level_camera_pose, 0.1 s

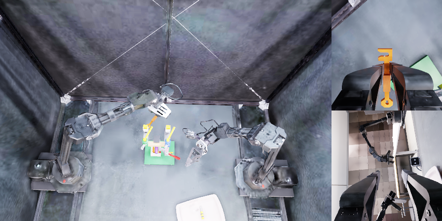R 129 1086 242, -73 0 -69, 5 100 -4, 33. L -12 1097 496, 12 99 10, 78 -3 -62, 7. Camera 1256, 2 90 42, 100 -3 0
R532772310427500431505600496033 L497774374512599510578497438007

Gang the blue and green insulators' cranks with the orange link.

R532772309427499432504600494033 L497775374511599510578498438000
